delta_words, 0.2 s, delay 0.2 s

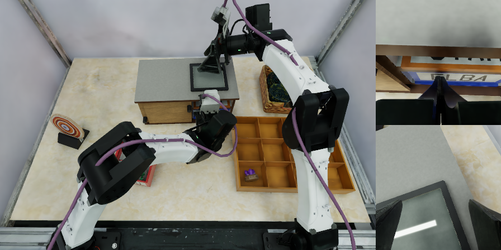R 43 510 550, -93 31 22, 27 15 95, 87. L 47 654 424, -6 30 95, 100 -1 7, 0. Camera 709, -2 87 50, 100 2 0

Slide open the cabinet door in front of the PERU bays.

R left 3 down 23 near 1 tipaway 0 open 1 L right 2 up 6 away 14 tipaway 1 tipright 1
